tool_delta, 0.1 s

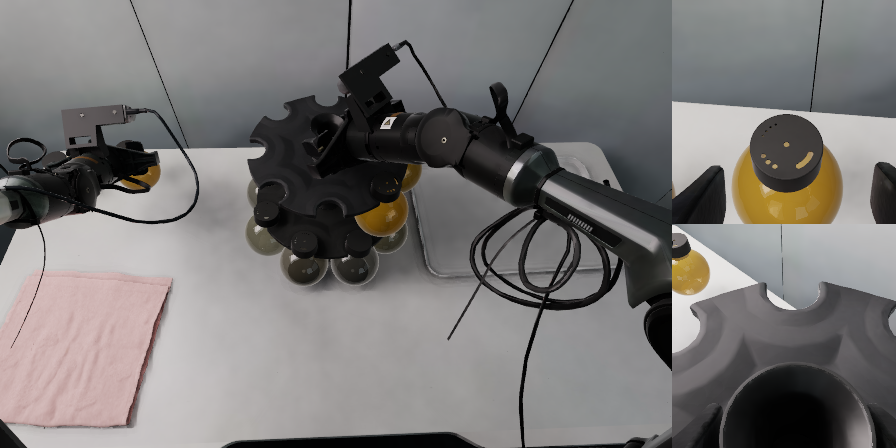R -5 435 436, -60 56 58, 69 0 72, 58. L -369 557 510, -12 56 82, 99 0 15, 63. Camera 687, 2 84 55, 100 -2 0

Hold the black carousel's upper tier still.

R498501500500499501495 L505496500501502500501
